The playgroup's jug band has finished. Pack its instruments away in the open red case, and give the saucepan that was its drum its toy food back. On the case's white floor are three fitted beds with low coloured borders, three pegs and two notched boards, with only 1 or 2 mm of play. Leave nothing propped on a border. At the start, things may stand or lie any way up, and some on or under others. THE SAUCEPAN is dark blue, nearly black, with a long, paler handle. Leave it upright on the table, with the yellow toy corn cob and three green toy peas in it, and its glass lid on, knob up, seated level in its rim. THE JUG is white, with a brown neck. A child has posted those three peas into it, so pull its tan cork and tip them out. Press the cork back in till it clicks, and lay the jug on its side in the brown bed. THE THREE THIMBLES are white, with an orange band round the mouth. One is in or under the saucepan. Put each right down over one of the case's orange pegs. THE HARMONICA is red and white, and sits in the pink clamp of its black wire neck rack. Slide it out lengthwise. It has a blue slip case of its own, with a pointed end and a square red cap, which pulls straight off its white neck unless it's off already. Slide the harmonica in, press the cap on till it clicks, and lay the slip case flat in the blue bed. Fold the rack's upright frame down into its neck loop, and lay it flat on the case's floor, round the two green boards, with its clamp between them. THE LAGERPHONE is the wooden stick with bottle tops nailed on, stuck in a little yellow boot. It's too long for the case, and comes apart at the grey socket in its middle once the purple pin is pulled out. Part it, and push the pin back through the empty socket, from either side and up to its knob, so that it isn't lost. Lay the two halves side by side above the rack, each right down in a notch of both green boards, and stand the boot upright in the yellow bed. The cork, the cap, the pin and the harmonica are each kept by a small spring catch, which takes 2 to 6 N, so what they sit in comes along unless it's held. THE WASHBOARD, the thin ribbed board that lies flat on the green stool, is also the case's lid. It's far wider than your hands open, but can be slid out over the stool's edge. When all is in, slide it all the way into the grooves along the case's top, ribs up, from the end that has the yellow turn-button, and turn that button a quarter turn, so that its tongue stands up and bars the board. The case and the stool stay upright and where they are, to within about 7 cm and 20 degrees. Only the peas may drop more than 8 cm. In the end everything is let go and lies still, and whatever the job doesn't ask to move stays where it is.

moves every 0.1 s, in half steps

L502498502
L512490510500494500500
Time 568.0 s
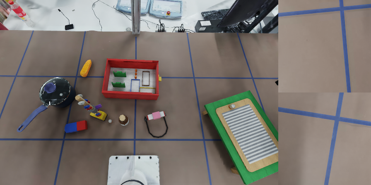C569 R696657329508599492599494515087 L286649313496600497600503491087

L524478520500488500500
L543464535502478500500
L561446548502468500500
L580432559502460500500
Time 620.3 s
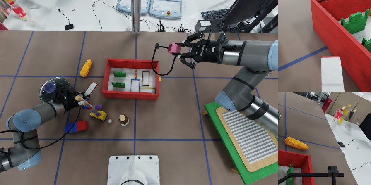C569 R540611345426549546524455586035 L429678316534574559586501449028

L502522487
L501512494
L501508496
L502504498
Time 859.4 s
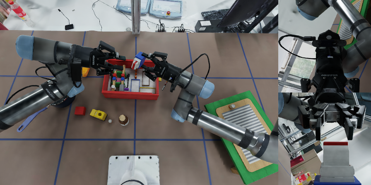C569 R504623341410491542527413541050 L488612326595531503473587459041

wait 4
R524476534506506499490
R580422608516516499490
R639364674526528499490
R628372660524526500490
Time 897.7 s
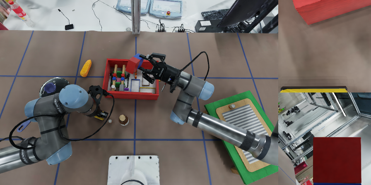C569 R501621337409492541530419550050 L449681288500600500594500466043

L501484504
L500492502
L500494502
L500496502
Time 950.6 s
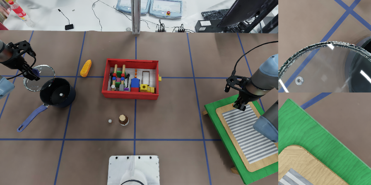C569 R629662299522597487550500586020 L358663339499600500564500423063

L413494550500520500490
L448496530500512500490
L472498515
L487498508
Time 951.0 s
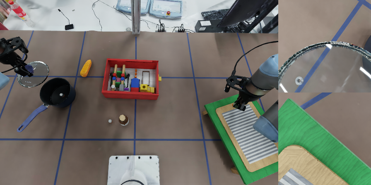C569 R629662299522597487550500586020 L351663344499600500558500419063

L492498503
L496498503
hold
hold
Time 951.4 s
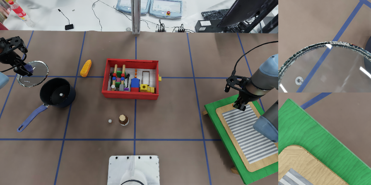C569 R629662299522597487550500586020 L350662344499600500558500418063

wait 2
L485516507500502500490
L452550525500510498490
L418580539500518498490
L408588541500520498490
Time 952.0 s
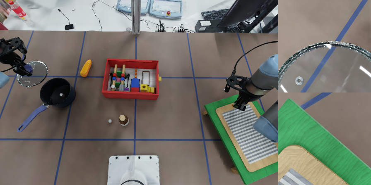C569 R629662299522597487550500586020 L345667347500600499555500417063

L424570532500518500490
L449546519500512500490
L472526511502506500490
L487512504
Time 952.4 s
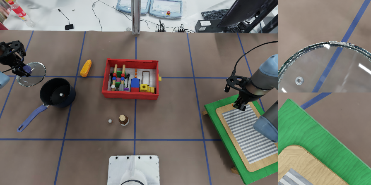C569 R629662299522597487550500586020 L338674350500600500550500414063

L494506503
hold
hold
hold
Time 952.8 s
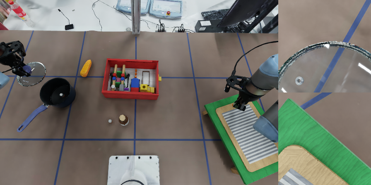C569 R629662299522597487550500586020 L337674350500600500550500413063

hold
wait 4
L502512500
L502522500
L502530500
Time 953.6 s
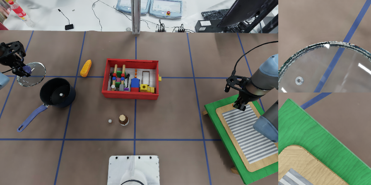C569 R629662299522597487550500586020 L337675350500600500550500414063

L502538500
L504536501
L504534501
L504532501
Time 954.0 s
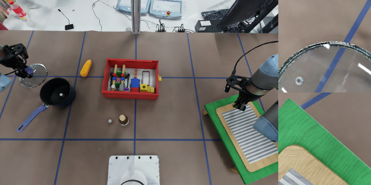C569 R629662299522597487550500586020 L337679350500600500550500414063

L504530501
L502528500
L502526500
L502522500
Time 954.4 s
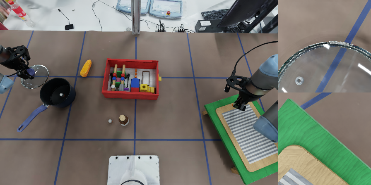C569 R629662299522597487550500586020 L337683350500600500550500414063

L502520502
L504516501
L504514501
L504514501
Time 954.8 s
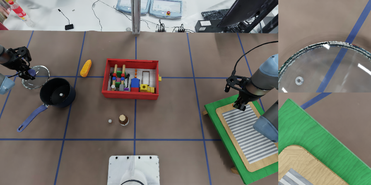C569 R629662299522597487550500586020 L337684350500600500550500414063

L502514502
L502514502
L502512502
L502512500
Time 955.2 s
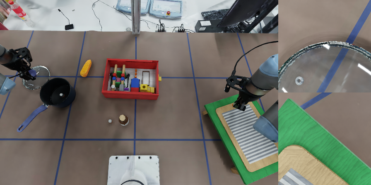C569 R629662299522597487550500586020 L337686350500600500550500414063

L504510499
L504510499
L504510501
L502510502
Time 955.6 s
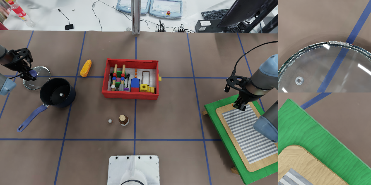C569 R629662299522597487550500586020 L337687350500600500550500414063

L502510502
L502510502
L502510502
L504510501
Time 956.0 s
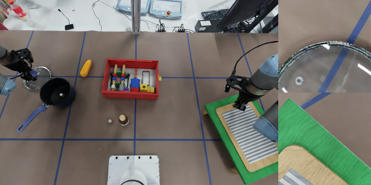C569 R629662299522597487550500586020 L337688350500600500550500414063

L504510499
L504508499
L504506499
L502504502
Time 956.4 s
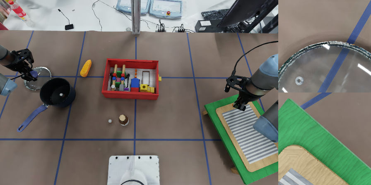C569 R629662299522597487550500586020 L337689350500600500550500414063

L502504502
hold
hold
L502500500500502500514
L500500500500502500513
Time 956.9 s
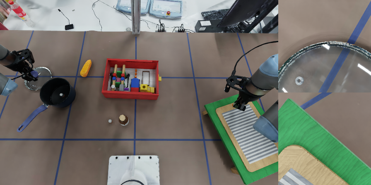C569 R629662299522597487550500586020 L337689350500600500550500413063

L500498500500500500513
L500498500500500500513
L500486500498500500513
L500474500
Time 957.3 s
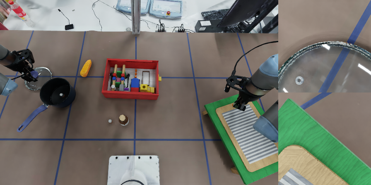C569 R629662299522597487550500586020 L337689350500600500550500413076

L500462500
L498454500
L498450500
L496450499
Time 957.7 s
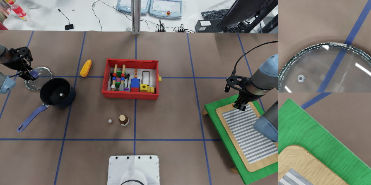C569 R629662299522597487550500586020 L338684350500600499550500413076

L496448499
L496456499
L496468499
L498478500
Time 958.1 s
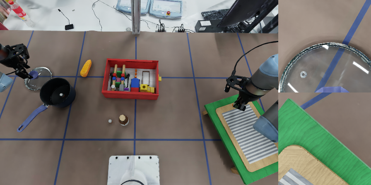C569 R629662299522597487550500586020 L338679350500600499550500413076

L498488500
L498492500
L496496501
L496496499
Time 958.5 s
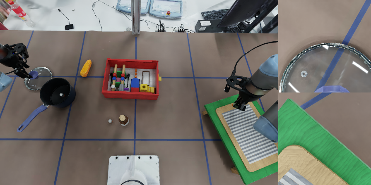C569 R629662299522597487550500586020 L338678350500600499550500413076

L496498499
hold
hold
hold
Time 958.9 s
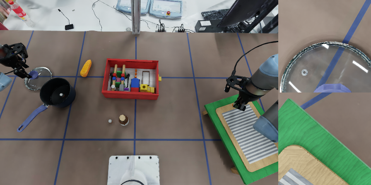C569 R629662299522597487550500586020 L337678350500600499550500413076

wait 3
R497502505500496500490
R485508519498488502490
R465516541499476504490
R441526565499460506490
R413534593499444508490
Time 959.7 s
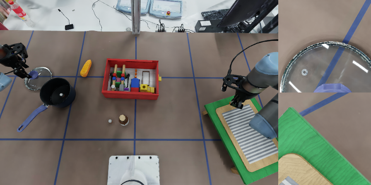C569 R625663303522597489543501590020 L337678350500600499550500413076

R385540616500428510490
R356544635500414510490
R330542650500404510490
R305538659500396510490
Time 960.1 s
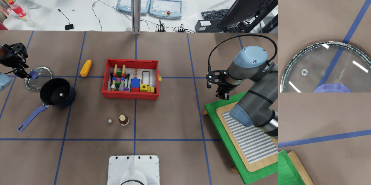C569 R610668319520598496511502599020 L337678350500600499550500413076

R343526623499418508490
R327518624501414506490
R313510623501410506490
R287502629503402504490
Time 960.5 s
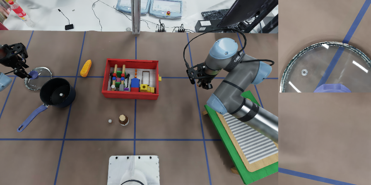C569 R589671334517598503473502596020 L337678350500600499550500413076

R269492630503396504490
R317490600502420502490
R317484591504422501490
R322478583504426501490
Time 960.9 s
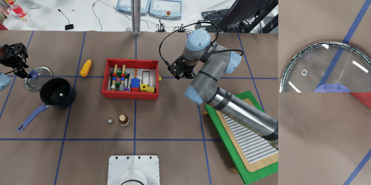C569 R565670348514599510440501580020 L337678350500600499550500413076

R321472579504426499490
R328468571504430499490
R350470557504440499490
R385476541504454499490
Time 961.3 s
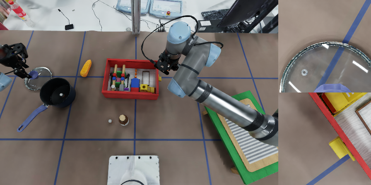C569 R545667357510598515420500560020 L337678350500600499550500413076

R425484525504470499490
R456490514502482500490
R477494506502490500490
R486498502
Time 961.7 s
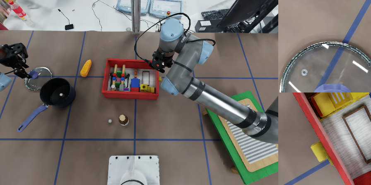C569 R538665359509598517414499552020 L337678350500600499550500413076

R492498501
R494500501
R496500501
hold
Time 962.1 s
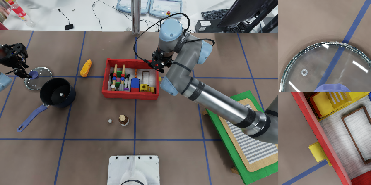C569 R537665359509598517414499551020 L337678350500600499550500413076

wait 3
R485502505500494500490
R442504518502478500490
R382506535504456497490
R326506549508434497490
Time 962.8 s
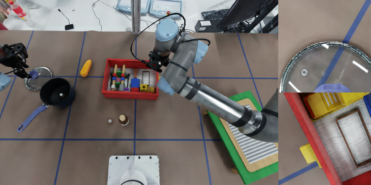C569 R531666361508598519410499544020 L337678350500600499550500413076

R288502552509420494490
R281498549511418494490
R314494537509432494490
R370494523508452497490
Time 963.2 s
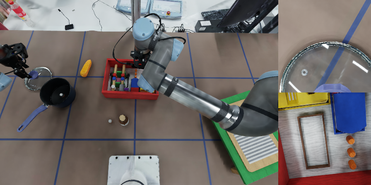C569 R509666367504597524401500516020 L337678350500600499550500413076

R421496512504472499490
R458498505502484500490
R480498502502492500490
R490498502
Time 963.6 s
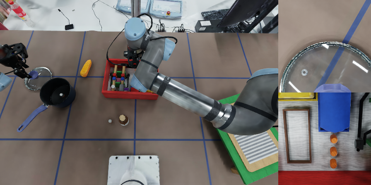C569 R500665368501597526400500504020 L337678350500600499550500413076

R496498501
hold
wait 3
R502512500
R502524500
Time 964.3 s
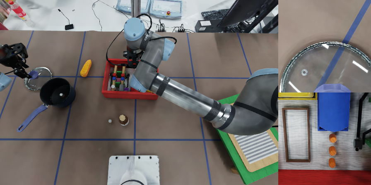C569 R499665368501597526400500503020 L337678350500600499550500413076

R502536500
R502546500
R504546499
R504548499
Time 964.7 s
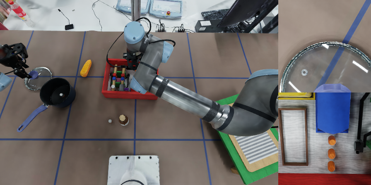C569 R499670368501596526400500503020 L337678350500600499550500413076

R504550499
R504552501
R504552501
R504546501
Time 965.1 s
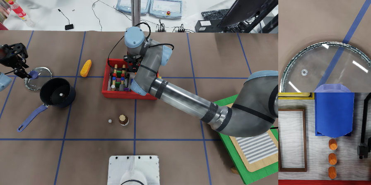C569 R499674368501597526400500503020 L337678350500600499550500413076

R504546499
R502544500
R502542500
R502540500
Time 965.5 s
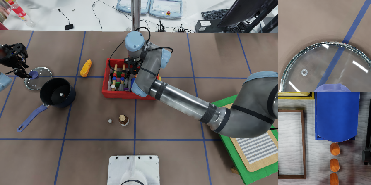C569 R499680368501597526400500503020 L337678350500600499550500413076

R500536500
R500528500
R500526500
R500524500
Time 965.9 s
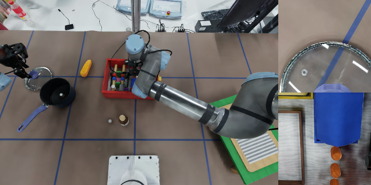C569 R499684368501597526400500503020 L337678350500600499550500413076

R500524500
R500522500
R500522500
R500518500
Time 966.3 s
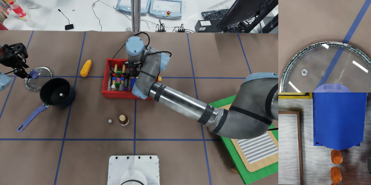C569 R499687368501597526400500503020 L337678350500600499550500413076

R500516500
R500514500
R500514500
R500512500
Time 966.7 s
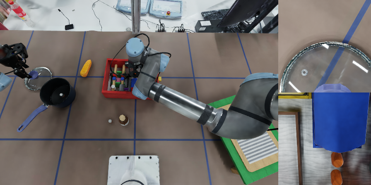C569 R499688368501597526400500503020 L337678350500600499550500413076

R500512500
R500512500
R500510500
R500510500
